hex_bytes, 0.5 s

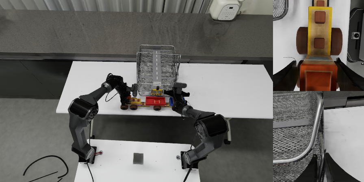R 251 818 534, 11 43 90, 99 1 -13, 7. L -61 853 464, 25 97 0, -3 1 -100, 50. Camera 938, -1 85 53, 100 1 0

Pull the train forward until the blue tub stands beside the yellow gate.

800800800800800800F7A80480A8038008008007FE
